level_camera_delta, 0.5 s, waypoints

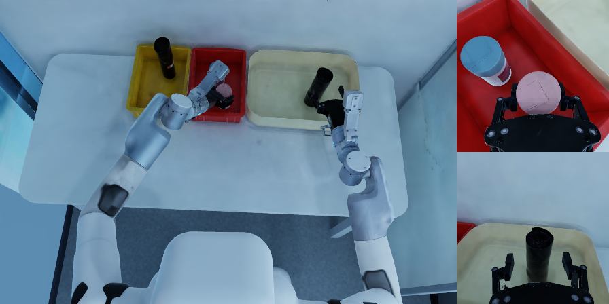R 298 985 556, -11 21 97, 99 0 11, 69. L -3 1093 610, 49 64 59, 77 0 -64, 48. Camera 1163, 1 94 35, 100 -1 0

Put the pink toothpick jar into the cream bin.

R503493484500500500501 L501500500500500500456
